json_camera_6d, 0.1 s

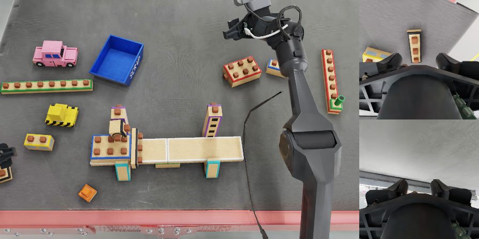R 172 -269 934, -26 -38 89, -93 35 -12, 39. L -449 104 793, -19 16 97, -94 27 -22, 61. Camera 840, 3 -46 -88
{"right": {"position": [0.172, -0.269, 0.934], "rotation": [0.264, 0.858, 0.441, -0.929, 0.350, -0.124], "gripper": 0.039}, "left": {"position": [-0.449, 0.104, 0.793], "rotation": [0.299, 0.949, -0.102, -0.936, 0.271, -0.224], "gripper": 0.061}}

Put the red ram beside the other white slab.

{"right": {"position": [0.175, -0.281, 0.925], "rotation": [0.252, 0.834, 0.490, -0.936, 0.339, -0.097], "gripper": 0.039}, "left": {"position": [-0.449, 0.101, 0.808], "rotation": [0.334, 0.937, -0.097, -0.929, 0.310, -0.203], "gripper": 0.061}}
